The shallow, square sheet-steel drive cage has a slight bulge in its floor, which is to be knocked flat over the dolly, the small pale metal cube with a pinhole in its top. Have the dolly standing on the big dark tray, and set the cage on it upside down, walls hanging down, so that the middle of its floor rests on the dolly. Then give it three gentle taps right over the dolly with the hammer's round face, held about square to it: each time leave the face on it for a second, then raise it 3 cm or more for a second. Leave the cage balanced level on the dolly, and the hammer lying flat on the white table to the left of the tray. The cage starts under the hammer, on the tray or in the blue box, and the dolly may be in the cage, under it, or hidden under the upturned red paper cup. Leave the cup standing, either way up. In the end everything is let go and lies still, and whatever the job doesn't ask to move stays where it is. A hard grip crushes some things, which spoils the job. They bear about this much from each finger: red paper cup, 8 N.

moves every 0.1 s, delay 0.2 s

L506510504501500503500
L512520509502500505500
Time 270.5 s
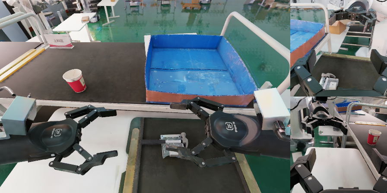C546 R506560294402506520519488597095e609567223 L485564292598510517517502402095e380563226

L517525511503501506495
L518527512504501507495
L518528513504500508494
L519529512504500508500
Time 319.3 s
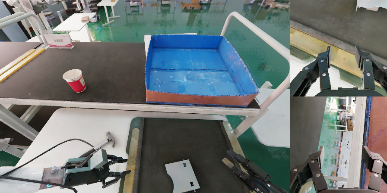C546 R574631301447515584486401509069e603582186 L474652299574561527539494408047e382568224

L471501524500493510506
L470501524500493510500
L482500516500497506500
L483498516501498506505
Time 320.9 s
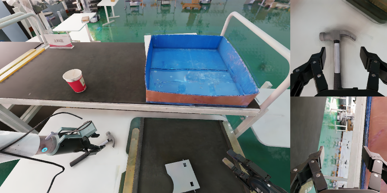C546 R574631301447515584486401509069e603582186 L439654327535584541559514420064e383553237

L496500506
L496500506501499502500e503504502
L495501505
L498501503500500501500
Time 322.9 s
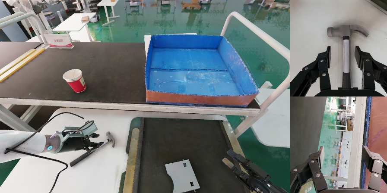C546 R574631301447515584486401509069e603582186 L436661330531585543560517422035e385557239

L500514500
L501515499
L501511500
L500508500
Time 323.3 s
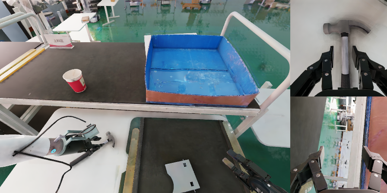C546 R574631301447515584486401509069e603582186 L436667330531585542559517421034e387560239

L500508500
L501508500
L501508499
L500507499
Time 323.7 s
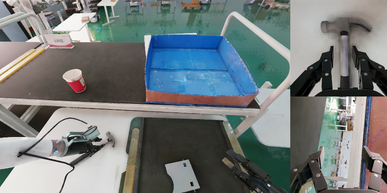C546 R574631301447515584486401509069e603582186 L435670330531585542559517421034e388562239

L500505500500499500466
L500502500500499500466
L501501499500500500478
L500501499500500500487
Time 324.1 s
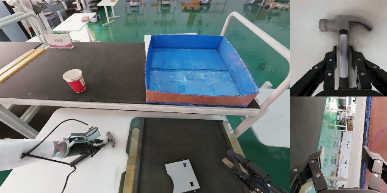C546 R574631301447515584486401509069e603582186 L436671330531585543560517422013e388563239

L500501499500500500487
L500501499500500500487
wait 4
L499490499
L499480499
L499462504
L499450507
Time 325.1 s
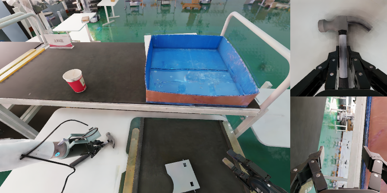C546 R574631301447515584486401509069e603582186 L436669328531586541560516421013e387561239

L499466507
L498487505
L500497503
L500496504
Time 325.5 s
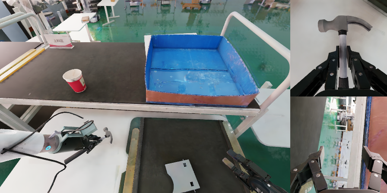C546 R574631301447515584486401509069e603582186 L436658329531585542560517421013e384555239

L500496504
L500496504
L500496504
L500497503
L500498502
L500499501
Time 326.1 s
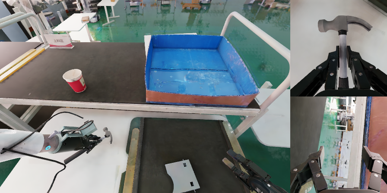C546 R574631301447515584486401509069e603582186 L436657329531585542560517422013e384555239

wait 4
L511497494497499496490
L522494488494498492490
L529493484492497489490
L532493483491497488490
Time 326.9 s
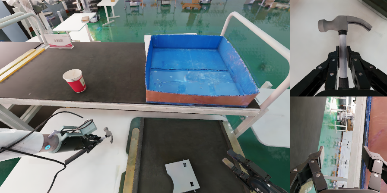C546 R574631301447515584486401509069e603582186 L439656328535585540562511422013e385555239

L533493481490497488490
L535492481490497488490
L525495487494498492490
L524495487494498492490
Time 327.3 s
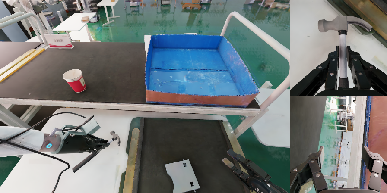C546 R574631301447515584486401509069e603582186 L452653321547583531566490425013e386555240

L529495482491497490490
L527496483492497491490
L528495483492498490490
L530494481491497489490
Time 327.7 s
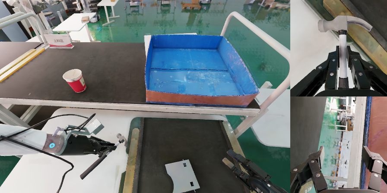C546 R574631301447515584486401509069e603582186 L461650316556579526567476429013e387557241

L528494483492497490490
L528495483493498490490
L531494481491497489490
L528495482492498491490
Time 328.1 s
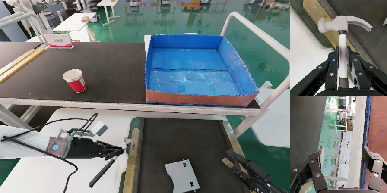C546 R574631301447515584486401509069e603582186 L471648310565573521565460436013e388559241

L529494483492498490490
L531493481491497488490
L528494481492498490490
L528494482492498490490
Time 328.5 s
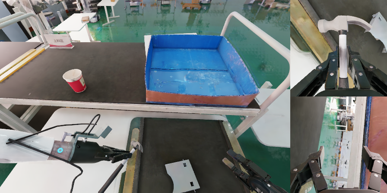C546 R574631301447515584486401509069e603582186 L482645304574565516561444444013e390563240

L532492482491497489490
L529493482492498490490
L528492483492498490490
L532491482491497489490
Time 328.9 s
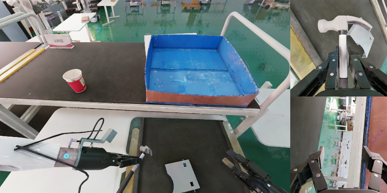C546 R574631301447515584486401509069e603582186 L492643298582556513555431453013e392568239

L529493482492498490490
L529492482492498490490
L531491482491497488490
L528492482492498490490
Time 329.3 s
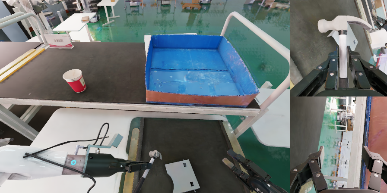C546 R574631301447515584486401509069e603582186 L502640293588546511547420463013e394574236

L528492482492498490490
L531490482491497488490
L529492481492498489490
L526493484493498491490
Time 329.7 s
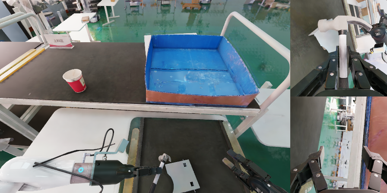C546 R574631301447515584486401509069e603582186 L514637286593534510535410474013e397580233

L524492486493497491490
L524492484494498491490
L520494486495499492490
L516497490496499494490
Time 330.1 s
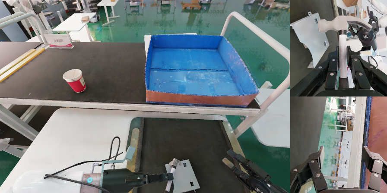C546 R574631301447515584486401509069e603582186 L522636281596524512526405483013e401586229

L512500491496500495490
L510501492497500496490
L510500493497500497490
L510500492498500497490
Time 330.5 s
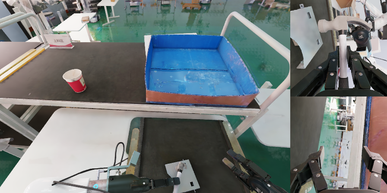C546 R574631301447515584486401509069e603582186 L526637279597520512521403488013e405590226

L509501493498500496490
L509501492497500496490
L508498494498500497490
L506496495
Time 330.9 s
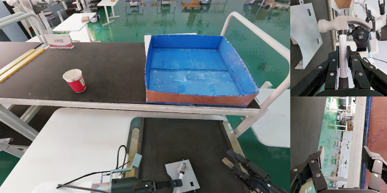C546 R574631301447515584486401509069e603582186 L529639278598517513518402491013e408592226

L503496496
L503496496
L503496496
L503496496
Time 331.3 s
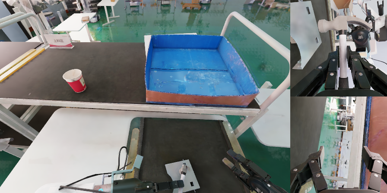C546 R574631301447515584486401509069e603582186 L529639277598516513518402491013e409593225

L503497497
L502498498
hold
hold
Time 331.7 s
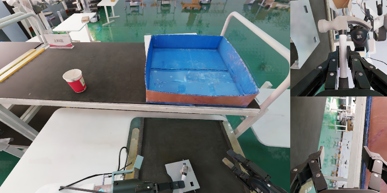C546 R574631301447515584486401509069e603582186 L530638277598516513517402491013e409593225

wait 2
L500508499
L500514499
L501515499
L501510500
L501504501
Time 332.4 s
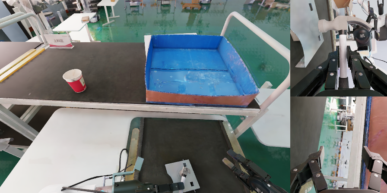C546 R574631301447515584486401509069e603582186 L530643276598516513517402491013e412594226

L500503502
L500504502
L500506502
L501505502
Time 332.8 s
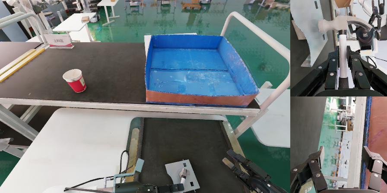C546 R574631301447515584486401509069e603582186 L530645275598516513517402491013e415595227

L501505502
L501503501
L500502501
L499502501e500498505
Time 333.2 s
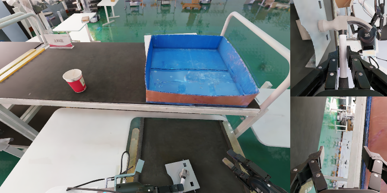C546 R574631301447515584486401509069e603582186 L530647276598515512516402491013e417596228

L499502501
L498502501
L498502501
L498502501
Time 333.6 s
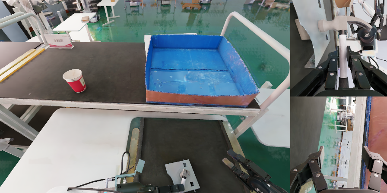C546 R574631301447515584486401509069e603582186 L531647276598515512516402491013e417595229

L498502501
L499502500
hold
hold
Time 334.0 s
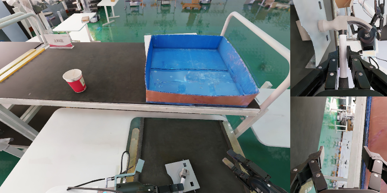C546 R574631301447515584486401509069e603582186 L530647276598515513516402491013e417595228

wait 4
L500489500
L500478500
L500469500
L501468499
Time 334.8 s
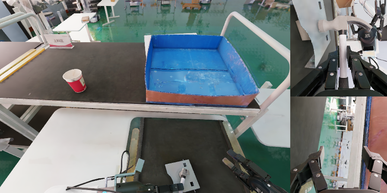C546 R574631301447515584486401509069e603582186 L530644276598516513517402492013e413594227

L501480499
L501491499
L501496499
L502495499
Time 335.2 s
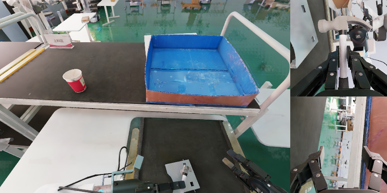C546 R574631301447515584486401509069e603582186 L530637276598516513518402491013e407592225

L502495499
L502495499
L502495499
L501496500
L501498501
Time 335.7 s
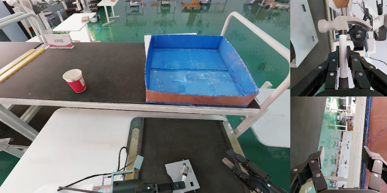C546 R574631301447515584486401509069e603582186 L530636276598516512517402491013e406592225

hold
hold
hold
hold
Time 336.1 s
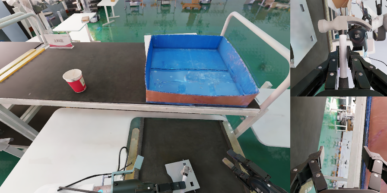C546 R574631301447515584486401509069e603582186 L530636276598515513517402491013e407592225

L500508500
L500516500
L500514499
L501509499
L501510500
L500510500
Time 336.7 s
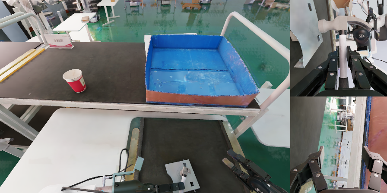C546 R574631301447515584486401509069e603582186 L530641276598515513517402491013e411594226

L501506500
L501503500
L501504500
L500505501
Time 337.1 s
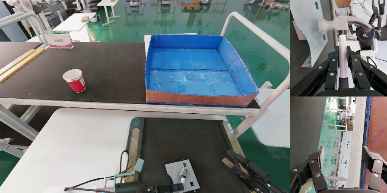C546 R574631301447515584486401509069e603582186 L530645276598516513517402491013e414595227

L500507501
L501504500
L501502500
L499502500
